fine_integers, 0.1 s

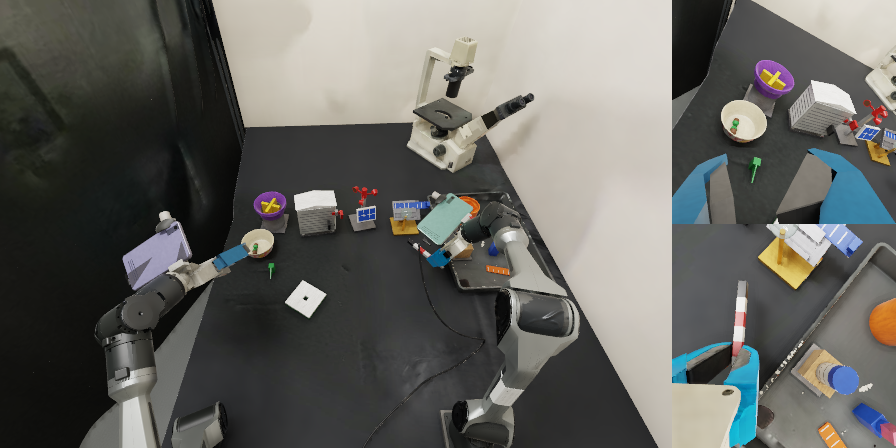R 438 -295 59, 31 21 -93, 65 -76 4, 11. L 331 258 268, 87 -17 -47, 9 -88 46, 105. Camera -112 -6 858, 66 1 -75, 1 -100 -1
43847,-29532,5891,-28082,-10437,-5701,1115,33103,25812,26811,23754,4401,13478,10496

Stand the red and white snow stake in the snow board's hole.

42985,-27325,6620,-27845,-13146,-5887,0,33104,25807,26807,23752,4402,13474,10626
